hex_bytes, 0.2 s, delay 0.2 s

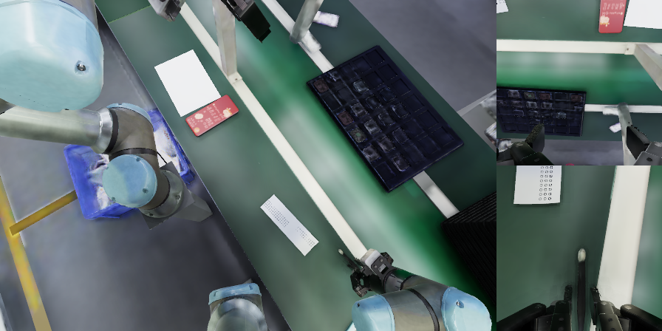R 312 740 -97, -12 98 13, 74 0 67, 21. L 4 339 364, 42 87 24, -54 3 84, 88. Camera 765, 0 96 27, 100 0 0

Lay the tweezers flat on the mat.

7FB80181C8027FC800FF0800800800800800800000
